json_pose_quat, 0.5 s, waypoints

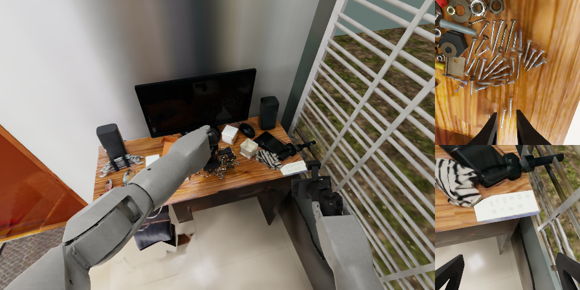R 586 -277 91, 77 -5 -63, 3 -99 12, 89. L 665 101 42, 0 0 -100, -95 -33 -1, 17. Base. Camera 161 61 826, 63 0 -77, 0 -100 0
{"right": {"position": [0.586, -0.277, 0.091], "rotation": [0.048, 0.903, 0.037, 0.425], "gripper": 0.089}, "left": {"position": [0.665, 0.101, 0.042], "rotation": [0.002, -0.814, 0.580, -0.001], "gripper": 0.017}, "base": [0.000, 0.000, 0.000]}

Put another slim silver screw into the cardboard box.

{"left": {"position": [0.668, 0.102, 0.032], "rotation": [0.006, -0.816, 0.578, -0.004], "gripper": 0.018}}
